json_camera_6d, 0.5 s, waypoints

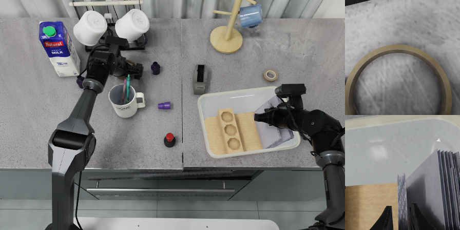R 294 -8 833, -23 -15 96, 97 -3 22, 13. L -175 -169 1004, 12 -8 99, 97 20 -10, 98. Camera 849, 1 -44 -90
{"right": {"position": [0.294, -0.008, 0.833], "rotation": [0.006, -0.988, -0.152, 0.974, -0.029, 0.225], "gripper": 0.013}, "left": {"position": [-0.175, -0.169, 1.004], "rotation": [0.194, -0.976, -0.103, 0.974, 0.204, -0.100], "gripper": 0.098}}

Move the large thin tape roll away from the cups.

{"right": {"position": [0.297, -0.054, 0.783], "rotation": [0.019, -0.994, -0.107, 0.978, -0.003, 0.208], "gripper": 0.021}, "left": {"position": [-0.175, -0.170, 1.008], "rotation": [0.199, -0.974, -0.106, 0.974, 0.208, -0.092], "gripper": 0.088}}
